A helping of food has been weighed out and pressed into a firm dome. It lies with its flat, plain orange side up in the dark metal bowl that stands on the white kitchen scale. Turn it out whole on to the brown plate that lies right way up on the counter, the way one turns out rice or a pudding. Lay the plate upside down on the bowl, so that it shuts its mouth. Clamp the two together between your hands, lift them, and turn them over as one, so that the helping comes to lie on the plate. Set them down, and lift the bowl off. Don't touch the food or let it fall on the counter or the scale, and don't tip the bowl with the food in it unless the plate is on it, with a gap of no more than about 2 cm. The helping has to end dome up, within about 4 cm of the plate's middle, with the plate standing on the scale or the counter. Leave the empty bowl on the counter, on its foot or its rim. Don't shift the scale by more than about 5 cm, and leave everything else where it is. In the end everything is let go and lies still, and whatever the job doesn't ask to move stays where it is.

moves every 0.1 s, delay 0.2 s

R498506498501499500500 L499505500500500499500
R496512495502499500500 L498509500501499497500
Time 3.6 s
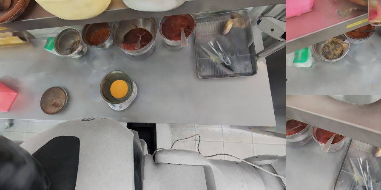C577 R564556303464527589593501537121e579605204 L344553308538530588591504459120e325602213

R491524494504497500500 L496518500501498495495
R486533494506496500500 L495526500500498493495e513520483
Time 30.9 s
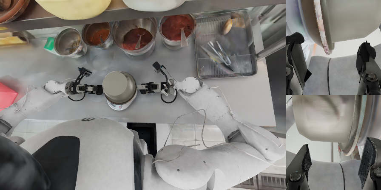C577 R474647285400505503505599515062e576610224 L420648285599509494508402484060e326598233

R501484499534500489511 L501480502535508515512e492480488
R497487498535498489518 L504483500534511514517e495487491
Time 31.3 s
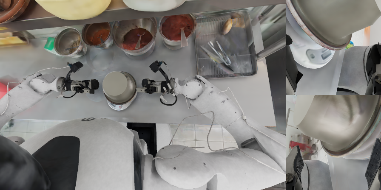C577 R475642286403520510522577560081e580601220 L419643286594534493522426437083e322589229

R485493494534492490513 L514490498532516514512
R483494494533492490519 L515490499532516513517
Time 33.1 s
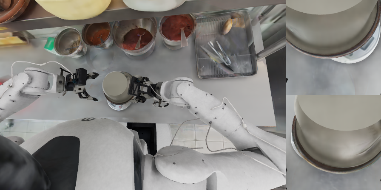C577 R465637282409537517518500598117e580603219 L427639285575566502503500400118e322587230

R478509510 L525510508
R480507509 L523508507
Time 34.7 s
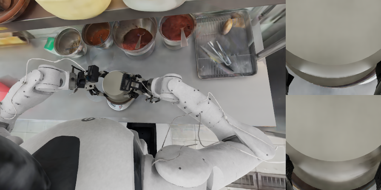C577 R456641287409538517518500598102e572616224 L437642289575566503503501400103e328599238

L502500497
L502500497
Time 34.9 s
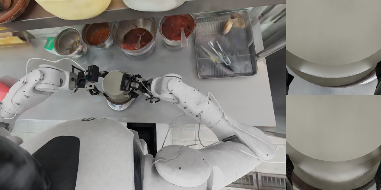C577 R456641287409538517518500598102e572616224 L437642289575566503503501400103e328599238

L502500497
R498495499 L503496497
R496491499 L504491497
R495480499 L506481497
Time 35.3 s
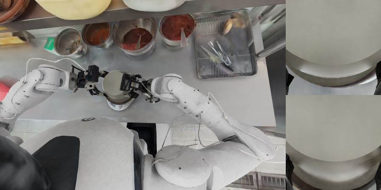C577 R456641287409538517518500598102e572616224 L437642289575567503503500400103e328599239

R495471499 L507473497
R500465498 L513468496
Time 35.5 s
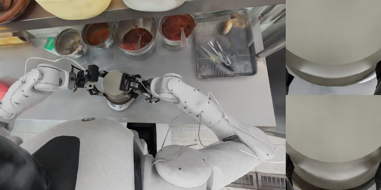C577 R456640287410539517519500598101e572615225 L437641289574567502503500400103e328599239

R504464496501501503500 L519467494501502498500
R515471493501503503500 L530473493501505498500
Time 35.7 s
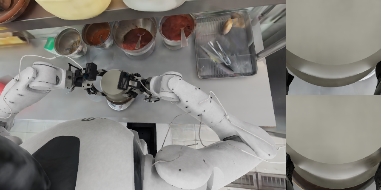C577 R456635287410540517519501598101e573614226 L438636289574568503504500400103e328597240

R526478491501504502500 L539480491500507497500
R536487488501504502500 L549489489499508497500
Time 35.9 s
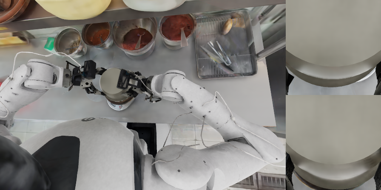C577 R459630287410540519521500598101e576609224 L441631289573568503503500400104e330598244

R543493487501505502500e520397475 L555494488499508497500e542531537
R546497486500505501500 L559497486499509498500e548530536
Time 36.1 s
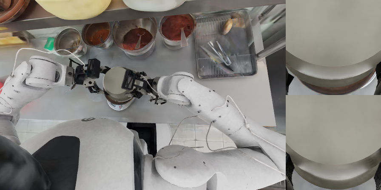C577 R466627286411539523525500597101e581597219 L448628289574568501500501400104e335601250

R546499485499505500500 L559498486499509498500
R545503486499505500500e480420491 L558502486499510498500
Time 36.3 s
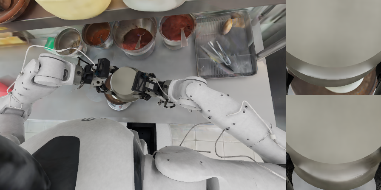C577 R476626284411538527529499596101e584577214 L458627287574568498496501400104e343607257

R544504488500505501500e481445491 L556504487499509498500
R541511491499505501500 L553511490498509498500
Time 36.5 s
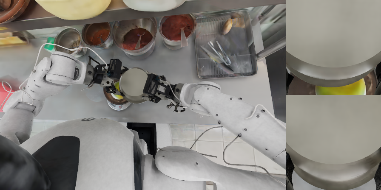C577 R489627281414539532535499594101e580554211 L471628286574567493490501401104e355611264

R538516494499505501500 L551517492498508498500
R536522496500505502500 L548524495499508499500
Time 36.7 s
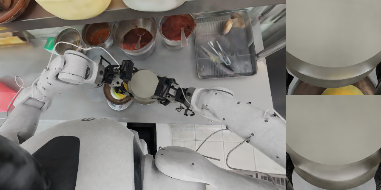C577 R498630280415539536539499592101e578547210 L481631285573567489485501401104e364614268

R535526499500505502500 L547528497499508499500
R532529500500504502500 L544531497499507499500e543514501
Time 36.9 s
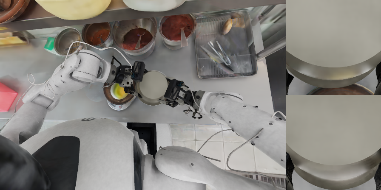C577 R505633279417539538541499591101e577546210 L488634285573567487481501402104e370615270

R530529500500504503500 L542530497499506499500e542513498
R524528500500503503500 L536529496498505499500
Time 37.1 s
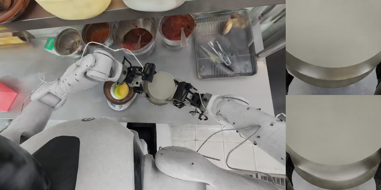C577 R513639279418540542545499589101e578548211 L496641286572567484477502403104e378617271

R519527500500503502500 L531528496498504499500
R510524500 L522525495498503499500
